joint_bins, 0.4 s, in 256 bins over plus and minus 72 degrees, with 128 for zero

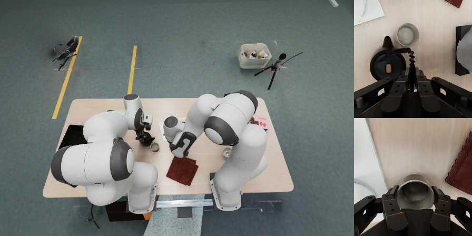R joints 28 13 19 -155 -18 167 109, 250 59 30, 0 0 -100, -100 0 0, 54. L joints -7 -21 8 -167 3 130 48, 258 248 132, -28 -1 -96, -96 9 28, 8. Camera -175 28 1186, 48 0 -88, -3 -100 -2

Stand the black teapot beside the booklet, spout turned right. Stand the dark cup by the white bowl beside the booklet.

129 128 127 128 128 128 128 42 128 128 128 128 128 128 128 1
